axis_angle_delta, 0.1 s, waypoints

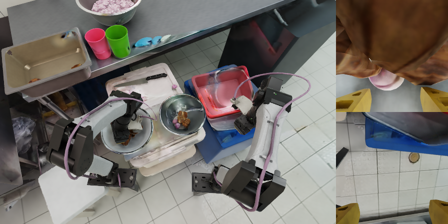R 211 -330 182, 15 -13 -98, 56 -80 19, 60. L 171 220 78, -18 37 -91, -91 -42 0, 44. Camera -100 -28 840, 46 3 -88, 6 -100 0

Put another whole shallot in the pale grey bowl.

right position: 0.0 0.0 0.0; rotation: 0.19 -0.27 0.94 0.3; gripper: 6.0
left position: 2.9 -0.6 6.2; rotation: -0.24 -0.72 0.65 9.0; gripper: 4.4
